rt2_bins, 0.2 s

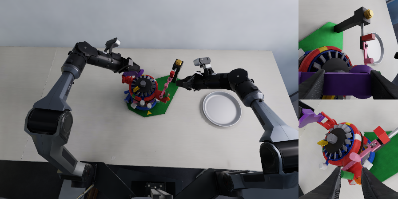R 358 -89 243, 29 74 -61, 51 -65 -56, 26. L 410 117 254, 21 -71 -67, -33 -69 64, 56. Camera -17 24 871, 42 2 -91, 5 -100 0

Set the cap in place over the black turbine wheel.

0 128 128 128 128 128 128 188 128 129 127 128 128 128 143
